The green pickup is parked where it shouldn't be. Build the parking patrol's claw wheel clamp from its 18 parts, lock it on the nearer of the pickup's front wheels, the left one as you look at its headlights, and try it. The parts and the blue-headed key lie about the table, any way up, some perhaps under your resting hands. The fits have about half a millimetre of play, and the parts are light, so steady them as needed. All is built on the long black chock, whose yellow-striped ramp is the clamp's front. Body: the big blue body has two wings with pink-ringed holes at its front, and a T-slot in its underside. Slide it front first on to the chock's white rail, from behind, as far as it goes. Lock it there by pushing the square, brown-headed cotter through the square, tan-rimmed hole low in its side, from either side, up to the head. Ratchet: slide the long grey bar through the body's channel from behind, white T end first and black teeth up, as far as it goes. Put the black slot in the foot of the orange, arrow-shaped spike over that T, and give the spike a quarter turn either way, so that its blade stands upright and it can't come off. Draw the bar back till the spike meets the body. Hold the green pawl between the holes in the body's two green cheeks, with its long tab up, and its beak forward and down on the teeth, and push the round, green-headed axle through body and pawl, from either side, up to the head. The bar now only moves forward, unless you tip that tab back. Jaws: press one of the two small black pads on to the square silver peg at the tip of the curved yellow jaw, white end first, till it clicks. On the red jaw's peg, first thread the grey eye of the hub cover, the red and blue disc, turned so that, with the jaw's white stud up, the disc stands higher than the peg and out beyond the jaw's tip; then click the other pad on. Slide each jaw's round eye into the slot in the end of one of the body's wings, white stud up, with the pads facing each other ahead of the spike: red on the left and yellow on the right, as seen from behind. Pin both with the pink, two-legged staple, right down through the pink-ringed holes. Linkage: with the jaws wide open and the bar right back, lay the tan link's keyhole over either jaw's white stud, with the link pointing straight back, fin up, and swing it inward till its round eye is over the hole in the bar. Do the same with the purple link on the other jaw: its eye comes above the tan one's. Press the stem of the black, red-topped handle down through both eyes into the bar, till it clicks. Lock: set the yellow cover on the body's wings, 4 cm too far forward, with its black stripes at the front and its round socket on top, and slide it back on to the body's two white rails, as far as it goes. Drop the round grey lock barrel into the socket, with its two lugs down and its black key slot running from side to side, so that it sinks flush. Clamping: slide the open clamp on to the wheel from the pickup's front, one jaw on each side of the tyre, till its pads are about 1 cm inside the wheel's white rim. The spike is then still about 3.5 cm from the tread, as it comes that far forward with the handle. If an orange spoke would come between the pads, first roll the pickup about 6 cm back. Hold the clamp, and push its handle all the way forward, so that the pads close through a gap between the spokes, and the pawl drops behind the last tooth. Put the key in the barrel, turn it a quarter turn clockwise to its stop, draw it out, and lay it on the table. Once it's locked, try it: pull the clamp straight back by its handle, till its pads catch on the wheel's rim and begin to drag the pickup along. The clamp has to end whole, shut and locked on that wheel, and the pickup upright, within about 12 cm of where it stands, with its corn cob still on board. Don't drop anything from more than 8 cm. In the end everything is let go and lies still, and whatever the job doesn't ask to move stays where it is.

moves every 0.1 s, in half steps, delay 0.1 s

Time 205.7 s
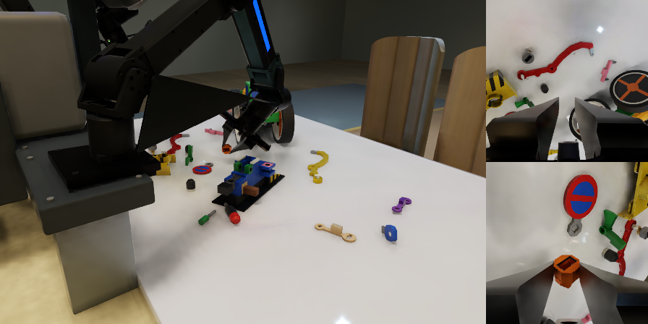C522 R487587485445577533422439512024 L424544518533590527528463589018

R508526512505498491490
R512524507503498493490
R512522507503498493490
R512518507503498493490
R512516507503500493490
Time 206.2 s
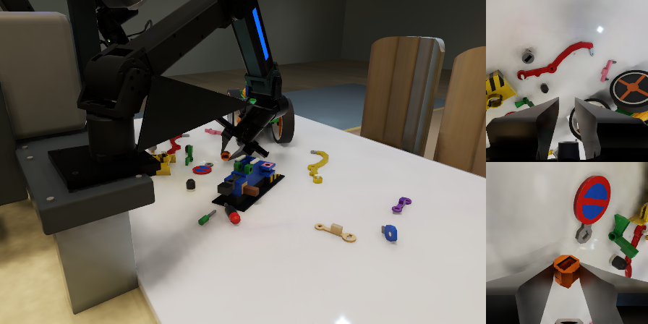C522 R487592486445577532421440511024 L424544518533590527528463589018

R512516507503500493490
R512520507503500493490
R511516506502500494490
R512508507502500494490
R512504507503500493490
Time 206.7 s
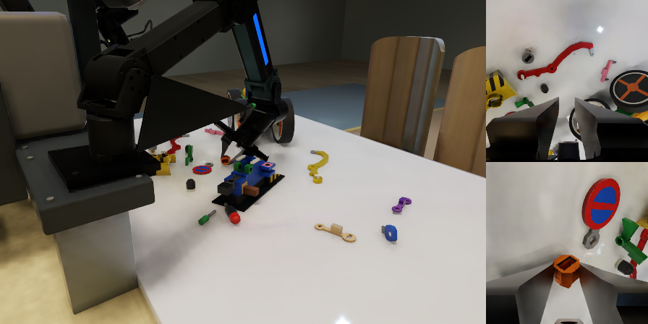C522 R487594486446577532421440511024 L424544518533590527528463589018

R511504506502500494490
R511504506502500494490
R511504506502500494490
R511504506502500494490
R511504506502500494490
R511504506502500494490
R511504506502500494490
R511504506502500494490
R507504503
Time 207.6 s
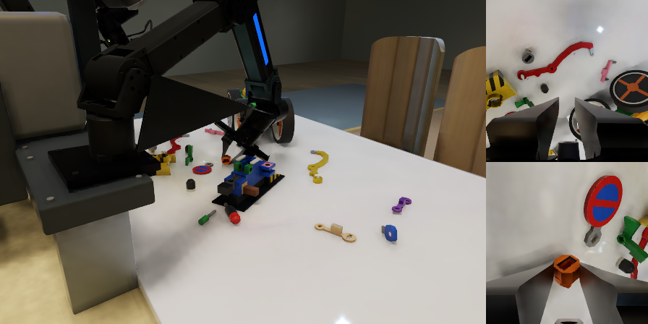C522 R487595486446578533420441510024 L424544518533590527528463589018

R506502502
hold
hold
hold
R503502500501500498514
R503502500501500498506
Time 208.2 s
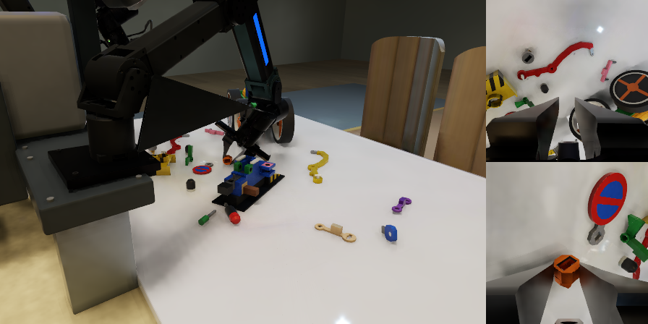C522 R488595487448578533419442510025 L424544518533590527528463589018

hold
hold
hold
hold
hold
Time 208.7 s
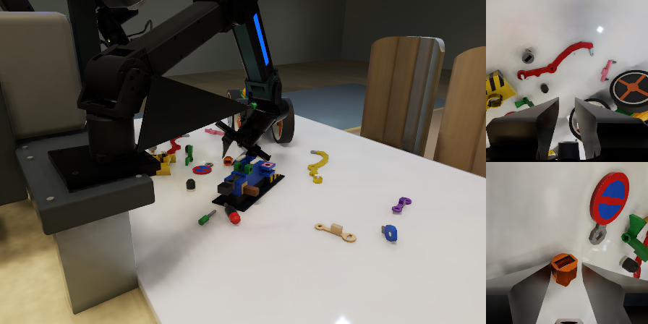C522 R488595487448579533419442510030 L424544518533590527528463589018

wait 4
R505484497
R510470490
R515460491
R515458491499500502500
R505474494
R500488497
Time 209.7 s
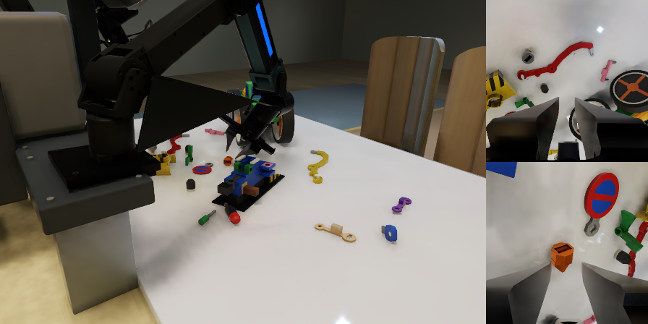C522 R491589485448579534419442510030 L424544518533590527528463589018

R499494502
R497494503
R499494504
R499494504
R497494503
R499494502
R499494502
R497494503
R497496503
R497496503
R499494502
R499468502 L524494502496514505506
R498442499 L549490503495526509506
R499422492501502496500 L560492502494532511506
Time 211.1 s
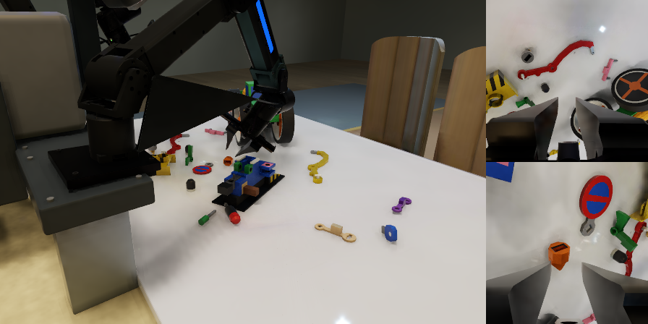C522 R491586484448579533419442510030 L427543518532591525533464588021

R498422483499504494500 L552496499494532511500
R499432482499506494500 L544500497495528509500
R501456460499512486500 L549502493495530509500
R505478440500518477500 L558506492492534509500
R512490453502516478500 L545506492494528508500
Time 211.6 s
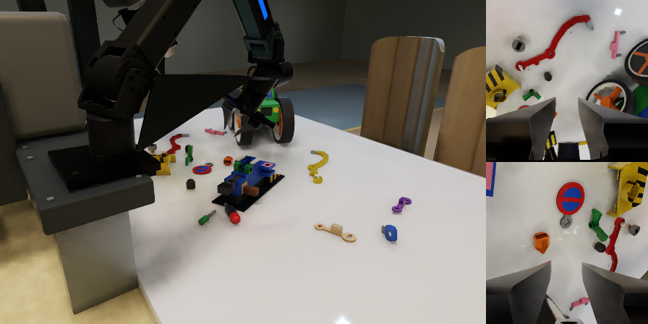C522 R490571477455582535416448514030 L441543519530594514556471578025

R516494459504518475500 L544512490492528509507
R513500446504520473500 L554516487491532511507
R514498457505516478500 L544514487494526508500
R517498460506518477500 L542518483494528508500
R514498447507520472500 L551524482492532509500
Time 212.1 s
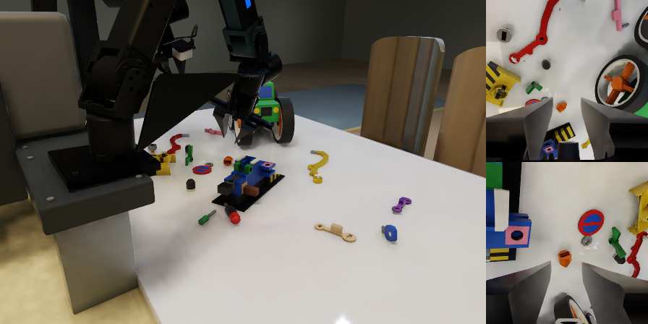C522 R492572463476589540410464525030 L453545518526596504573477564031

R514498457503516477500 L542522483494528508500
R518496458504518475500 L540526479492528509506
R517496447507520472500 L549532475491532511506
R514498457505518478500 L539530475491526508500
R519496461506518477500 L534532471491526508500
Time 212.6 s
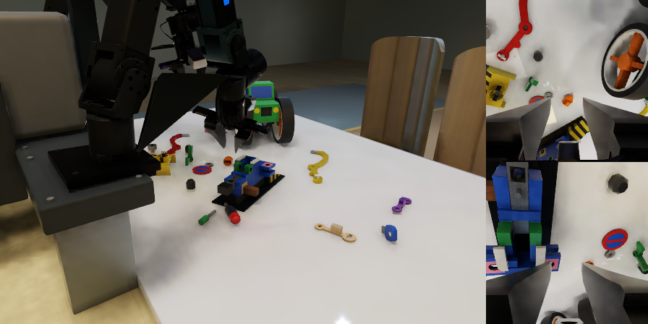C522 R493573448498591542409481536030 L466551515520598496587484546037

R517494450507520472500 L541538469491530511500
R514496454504516475500 L535538469492528509500
R518494468506514479500 L529540464491528508500
R517492470506514479500 L533544465491530511500
R513494472507514482500 L529542464492528509500
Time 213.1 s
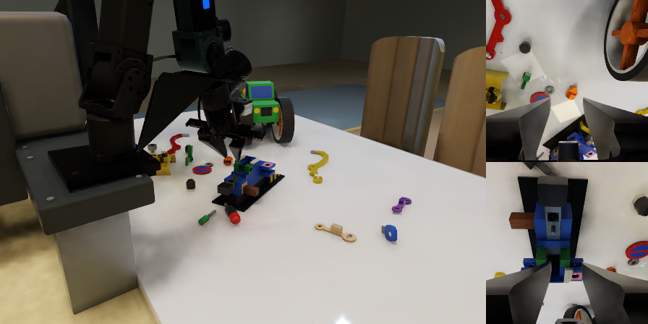C522 R494574436518589542411496545030 L476559510514598488596490527037

R512492492506508489500 L524546458490528510500
R511490506507504495500 L525552456490530510500
R508490509505502497500 L520552459491528511500
R505492507 L515552453491528511500
R505492507 L516554451490530510500
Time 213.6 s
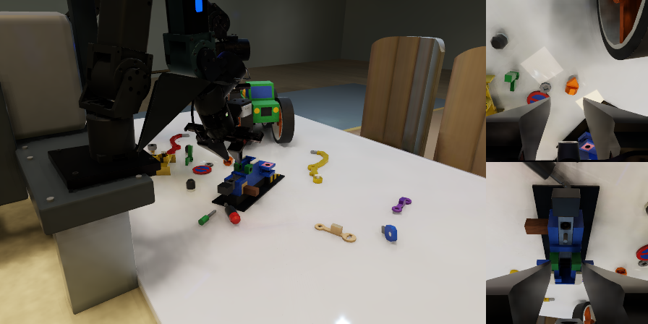C522 R495574433524587543413501549030 L485569501506598482600495505037

R503494505 L512554453490528510500
R505494504 L502554456490522510500
R505494504 L497550462492518509500
R505494504 L494546469492514509500
R503494505 L493538474494512508500
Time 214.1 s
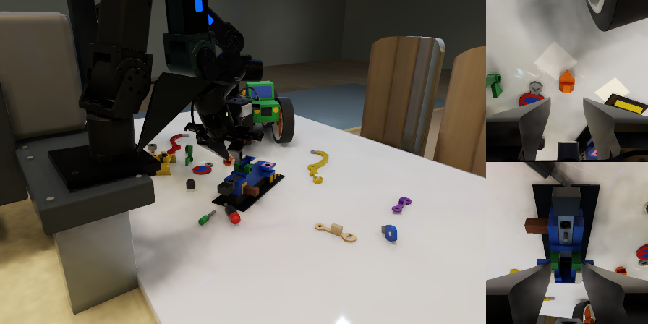C522 R495573433524587543413501549030 L490581493499597477599498487037

R503494505 L491528480495510506500
R505494504 L487526484495506506500
R505494504 L487524487496502505500
R503494505 L489526488
R503494505 L490524490
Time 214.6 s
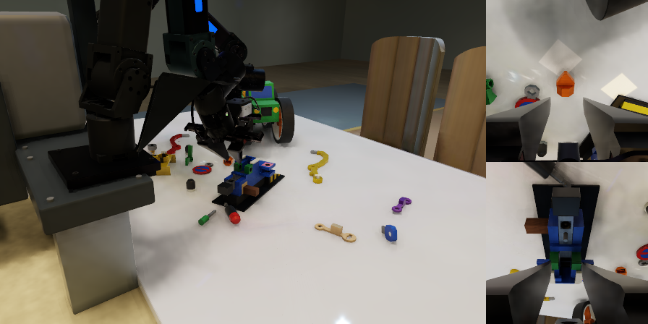C522 R495573433524587543413501549030 L490585490497597476598499482037

R506494505 L488526490498500506500
R506494505 L486524489498500506500
R503494505 L486522491498500506500
R503494505 L488516493498500506500
R506494505 L487514494498500506500
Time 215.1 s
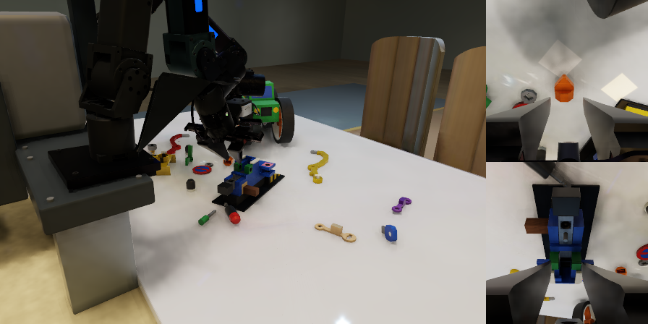C522 R495573433524587543413501549030 L490589489496597476598499482037

R506494505 L488510496
R503494505 L488508496
R503494505 L488508496
R505494507 L487508494
R506494505 L487508494
R505494504 L488508496
R503494505 L488508496
R503494505 L487508494
R506494505 L487508494498500506500
R506494505 L487508494
R503494505 L487508494498500506500
R503494505 L488520493
R503494505 L489530491
R505494504 L490534490497498503500
R505494504 L492528491
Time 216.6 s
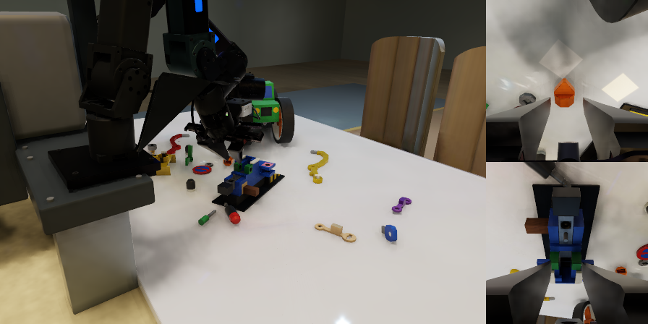C522 R495573433524587543413501549030 L490592489496597476598499482037

R503494505 L492524491
R503494505 L488524490496500505500
R505494504 L488524490496500505500
R505494504 L488524490
R503494505 L488520490
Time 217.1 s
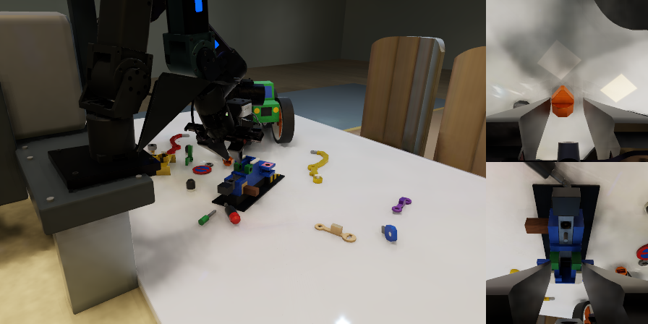C522 R495573433524587543413501549030 L491596488497597476598498482037

R503494505 L489514491
R506494505 L489510491
R505494504 L488508493498500506476
R503494505 L488508493498500506476
R503494505 L486508491498500506486
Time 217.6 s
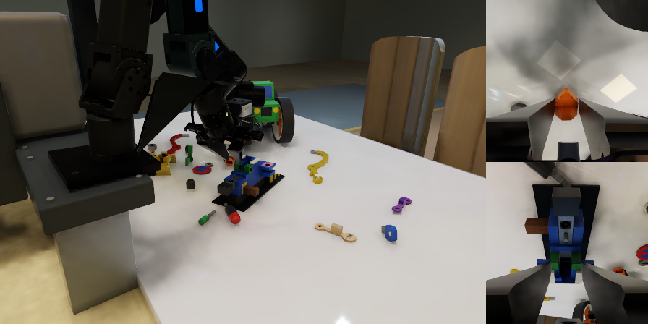C522 R495573433524587543413501549030 L491596488498597476598498482026

R506494505 L485510493498500506489
R505494504 L484510495498500506489
R503494505 L484510495498500506489
R503494505 L485510493498500506490
R506494505 L485508493498500506490
R506494505 L485508496498500506490
R503494505 L485508496498500506490
R503494505 L487510494498500506490
R505494504 L485508493498500506490
R506494505 L485508493498500506490
R503494505 L484508495498500506490
R503494505 L484508495498498506490
R503494505 L485508493498498506490
R505494504 L485508493498500506490
R506494505 L484508495498500506490
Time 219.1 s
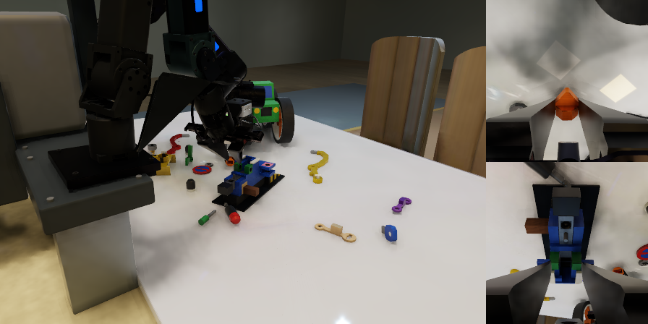C522 R495573433524587543413501549030 L491597488498597476598498482025

R503494505 L485508496498500506490
R509512515501502498518 L490484497
R514530521501502498518 L494460498499500502490
R515534523504502498514 L499438507499490502490
R514528521505502497506 L501430518499478502490
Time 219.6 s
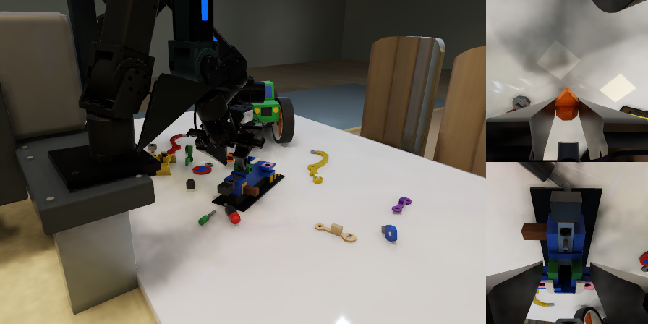C522 R496578434524588541413501549047 L492591488499597477598497483025

R512516517505502497500 L492450517498478506490
R510504513505502497500 L486458514495476506490
R508496509 L484464513494476508490
R505496507 L487464510495478506490
R505496504 L487472510495482506490
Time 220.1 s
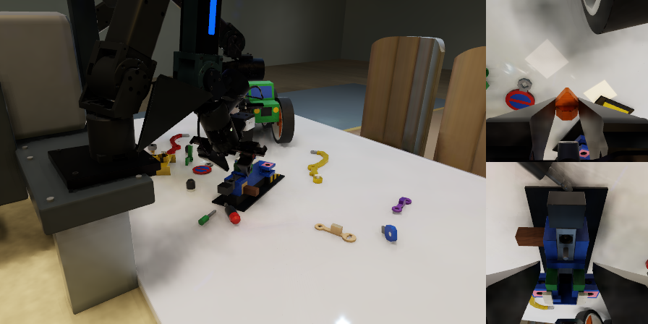C522 R497582436525587543413501549051 L493579493504597477600496500025

R505496504 L489486501495490506490
R505496504 L488490498495490506490
R503496505 L488488498496490505490
R503496505 L489484501496490505490
R503496503 L489486501496492505490
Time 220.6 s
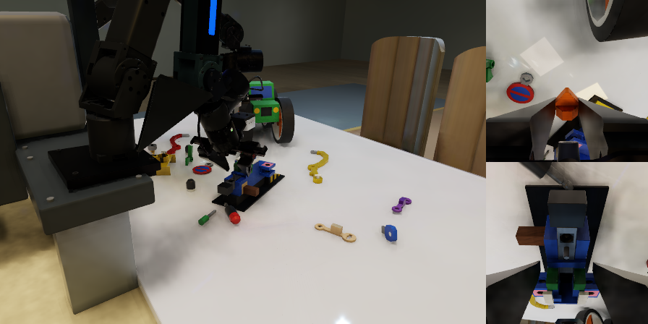C522 R497582436525587543413501549051 L493574496505597477600497509025

R502496504 L489490501495492506490
R502496504 L490488500495492503490
R503496503 L490488500495492503490
R502496504 L491494498496494505490
R503496503 L491502495496498505490
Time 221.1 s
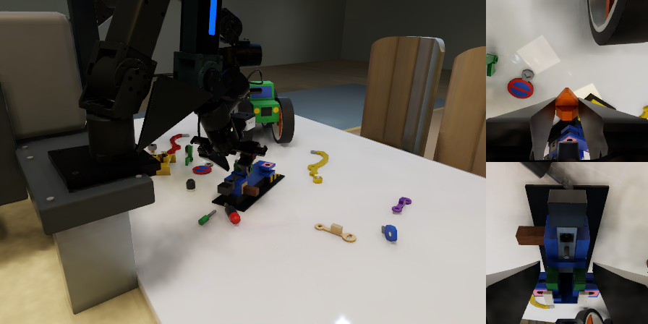C522 R497582436525587543413501549051 L492570497506597476599497514025

R503496503 L491504492
R503496503 L492504494
R502496504 L492504494
R502496504 L489504494
R500498503 L491504492
L492504494
R502496504 L492504494
L492504494
L492504494
L492504494
L492504494
L492504494
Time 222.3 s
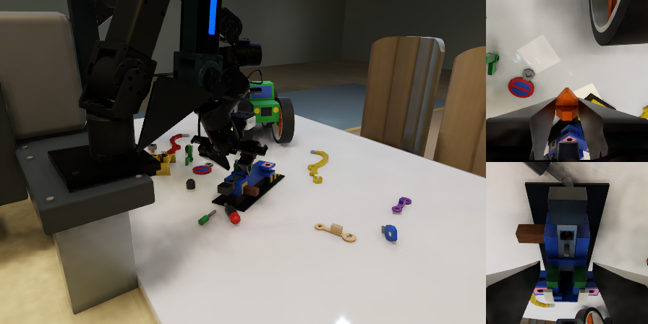C522 R498581437525586543413501549051 L492570497506597476599498515025

L495504496
L496502499
L497502497
L497504497
L497504497
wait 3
R502512501
R503522505
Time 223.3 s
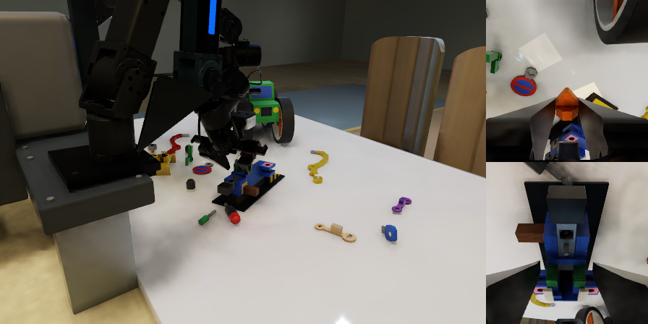C522 R498581437525586543413501549051 L491570497505597475599499515025

R503524505
R505518507
R505514507
R505514507
R505514507
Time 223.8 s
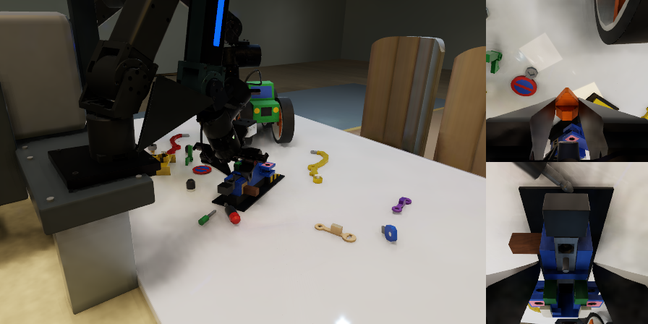C522 R498586438525587543413501549051 L491571496505597475599499515025

R505514507
R503510505
R503506503
hold
R500502500500500500476
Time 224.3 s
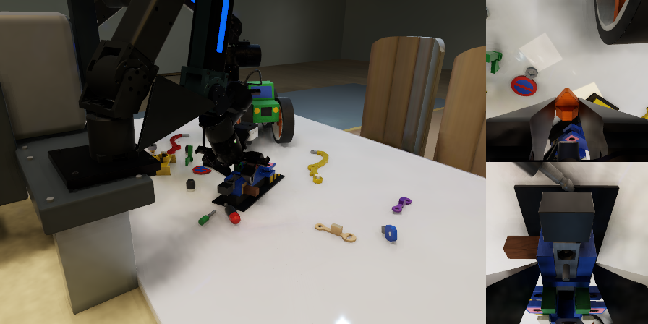C522 R499588439525586544413501549051 L491571496505597475599499515025

R500502497500500500476
R500502497500500500487
R500502497500500500488
R500502497500500500488
R500502497500500500488
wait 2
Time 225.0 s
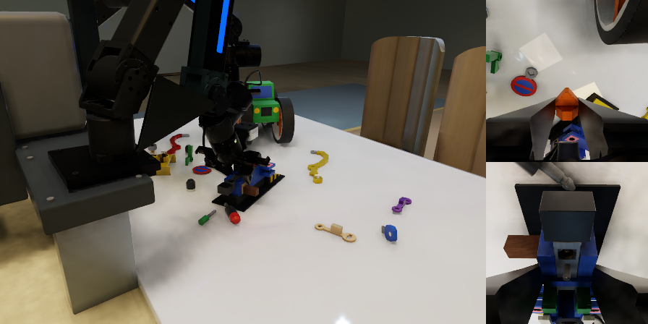C522 R499588439526586544413501549040 L491571496505597475599499515025

hold
hold
R497500513499484502490
R496500525497470500490
R492500535498458499490
R487500538500452500490
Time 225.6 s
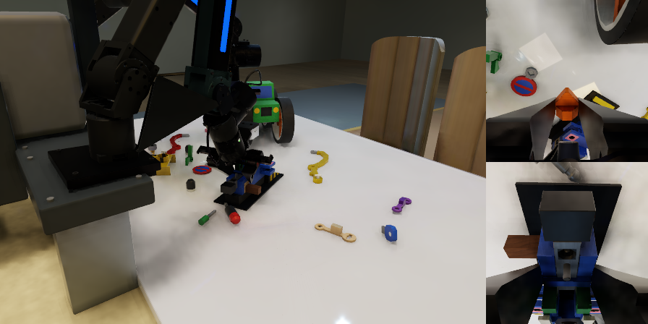C522 R500588442522586545409501542040 L491571496505597475599499515025

R486500540502450501490
R484498539502450501490
R484498526500466503490
R484498523500470503490
R486498524502470501490
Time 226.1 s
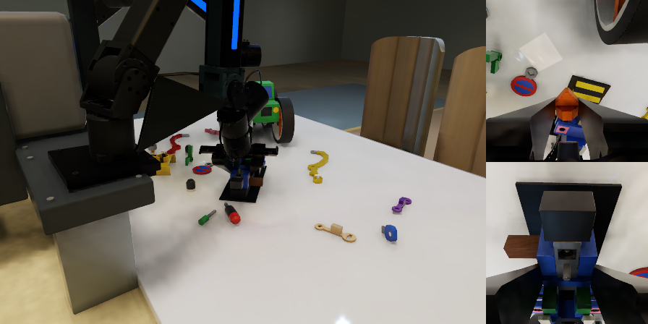C522 R500588449509587549401502514040 L491571496505597475599499515025

R484498526502468501490
R485498519503476503490
R486498517503478503490
R486498520502476504490
R487496523502474501490
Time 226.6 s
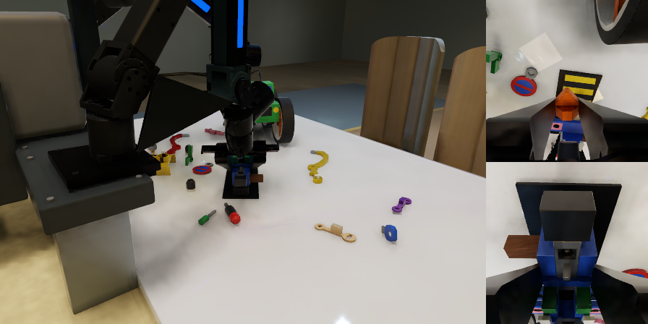C522 R499588452501587550400502499040 L491571496505597475599499515025

R488496521502474501490
R486498517503480503490
R486498511503486503490
R488496508503490503490
R488496508502492504490
